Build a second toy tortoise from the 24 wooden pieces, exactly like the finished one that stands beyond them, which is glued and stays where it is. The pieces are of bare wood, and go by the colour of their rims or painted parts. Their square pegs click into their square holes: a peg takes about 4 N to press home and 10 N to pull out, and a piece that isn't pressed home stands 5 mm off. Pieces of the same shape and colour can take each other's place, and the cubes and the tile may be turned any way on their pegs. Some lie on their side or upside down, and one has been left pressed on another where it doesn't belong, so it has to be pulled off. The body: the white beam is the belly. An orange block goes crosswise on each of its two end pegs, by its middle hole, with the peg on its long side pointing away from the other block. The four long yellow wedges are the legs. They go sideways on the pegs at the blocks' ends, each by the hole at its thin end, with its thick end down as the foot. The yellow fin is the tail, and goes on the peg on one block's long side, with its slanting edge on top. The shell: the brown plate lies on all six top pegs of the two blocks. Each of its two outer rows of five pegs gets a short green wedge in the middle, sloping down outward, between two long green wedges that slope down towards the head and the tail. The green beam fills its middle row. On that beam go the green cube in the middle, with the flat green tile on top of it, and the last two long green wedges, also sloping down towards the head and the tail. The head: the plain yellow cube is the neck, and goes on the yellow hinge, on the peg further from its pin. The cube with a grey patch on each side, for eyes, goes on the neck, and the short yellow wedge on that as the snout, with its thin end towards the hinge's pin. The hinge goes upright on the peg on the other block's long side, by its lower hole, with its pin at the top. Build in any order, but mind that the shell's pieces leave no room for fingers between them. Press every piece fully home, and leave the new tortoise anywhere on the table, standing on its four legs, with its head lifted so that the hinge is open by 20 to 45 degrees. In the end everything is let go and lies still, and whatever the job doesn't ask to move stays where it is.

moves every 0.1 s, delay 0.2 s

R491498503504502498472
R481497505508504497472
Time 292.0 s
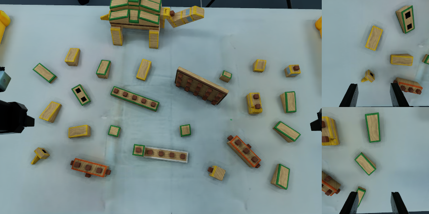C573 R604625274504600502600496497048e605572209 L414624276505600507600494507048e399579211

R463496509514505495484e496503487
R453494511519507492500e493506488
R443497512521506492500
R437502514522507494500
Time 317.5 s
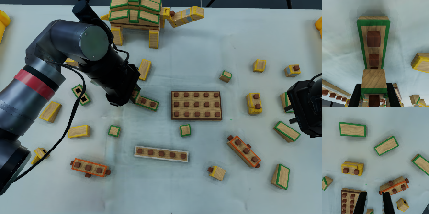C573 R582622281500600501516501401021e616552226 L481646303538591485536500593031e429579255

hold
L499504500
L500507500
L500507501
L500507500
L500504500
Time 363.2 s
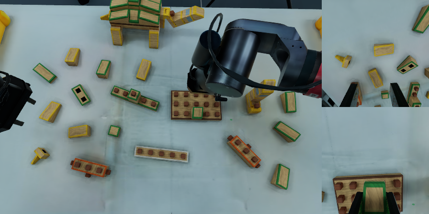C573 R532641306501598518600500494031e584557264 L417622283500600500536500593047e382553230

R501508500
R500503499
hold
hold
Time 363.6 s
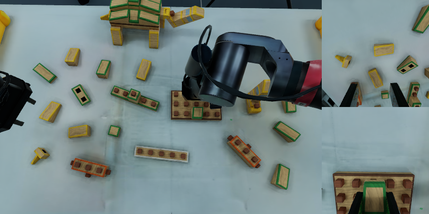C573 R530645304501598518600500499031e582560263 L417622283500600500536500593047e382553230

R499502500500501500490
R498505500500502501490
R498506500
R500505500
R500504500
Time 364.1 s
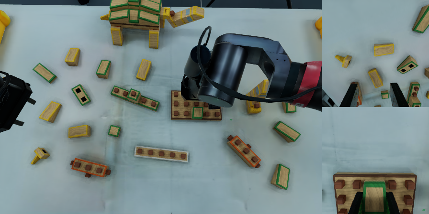C573 R529646304500598518600500498031e581560263 L417622283500600500536500593047e382553230

R500504500
R500502500
hold
hold
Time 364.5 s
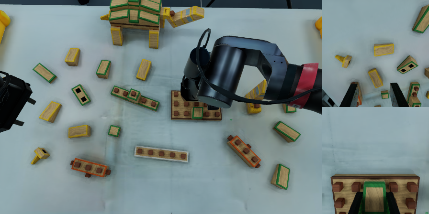C573 R529647304500598518600501497031e581561263 L417622283500600500536500593047e382553230

hold
R500503500
R500507500
R500508500
R500507500
R500504500
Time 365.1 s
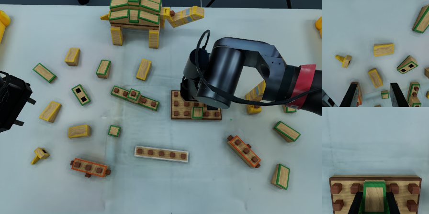C573 R529649305500598518600501497031e580562263 L417622283500600500536500593047e382553230

R500503500
R500502500
R500500499
hold
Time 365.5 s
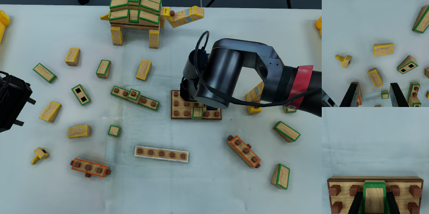C573 R529650305500598518600500497031e580562263 L417622283500600500536500593047e382553230

hold
hold
hold
R500500500500500500518
R500500500500500500518
R500500500500500500515
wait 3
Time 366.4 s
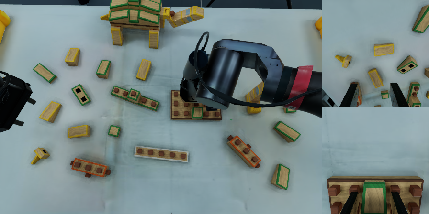C573 R529650304500598518600500497047e580562263 L417622283500600500536500593047e382553230

hold
R500489499
R500479498
R509464500
R517456501499499500500
R528447502499499499500
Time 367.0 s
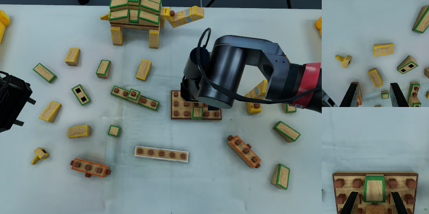C573 R529644303500598518600501497047e583559263 L417622283500600500536500593047e382553230

R534443501498499499500
R545449502498498499500e538469485
R553457502498498500500e539470478
R562476498496499500500
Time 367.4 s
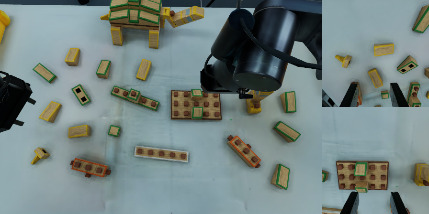C573 R541624303500599515600500500047e595547261 L417622283500600500536500593047e382553230

R567487498496499499500
R570499497496499499500
R570503498496499499500
R567518497496500499500
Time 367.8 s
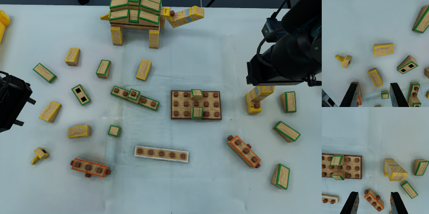C573 R565614302499600509600500504047e609536251 L417622283500600500536500593047e382553230

R562529498496500499500e508509484
R550543495495499499500e501523491
R538550496496500500500
R527546497
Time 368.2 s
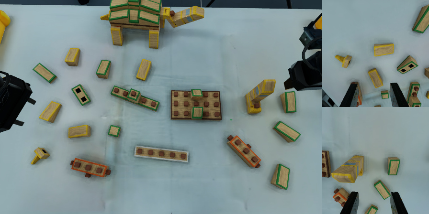C573 R591623301500600504600499507047e614534244 L417622283500600500536500593047e382553230

R522539497498500500500
R514528498
R510520498
R505509499
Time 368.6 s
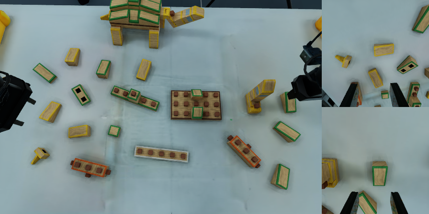C573 R602639300500600501600499509047e612544244 L417622283500600500536500593047e382553230

R501503499
hold
hold
R499508500499500501500
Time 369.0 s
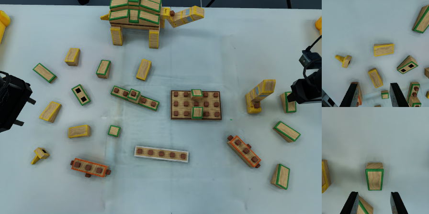C573 R604643299500600501600500508047e610547244 L417622283500600500536500593047e382553230

R499516500
R499521500
R499522500
R500518500
R500514499
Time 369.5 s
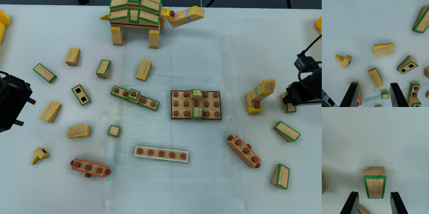C573 R604649299499600500600501508047e608551245 L417622283500600500536500593047e382553230

R500507500
R500503500
hold
hold
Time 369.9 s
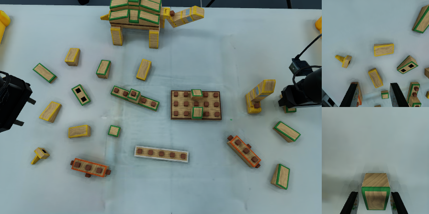C573 R604654299499600500600501508047e606554246 L417622283500600500536500593047e382553230

hold
hold
R500500500500499500460
R500500500500499500460
R500500500500500500466
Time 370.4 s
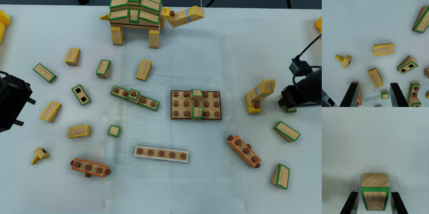C573 R604654299499600500600501508040e606554246 L417622283500600500536500593047e382553230

R500500500500500500470
R500500500500500500470
R500500500500500500470
hold
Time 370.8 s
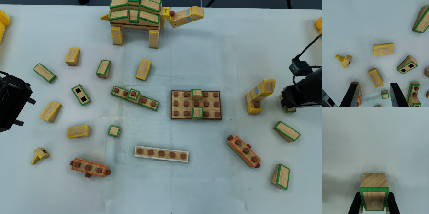C573 R604654299499600500600501509031e606553246 L417622283500600500536500593047e382553230

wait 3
R500490500
R500480500
R495470493500495500490
R488466487500491500490
R477466474500482500490
R468465465500475499490
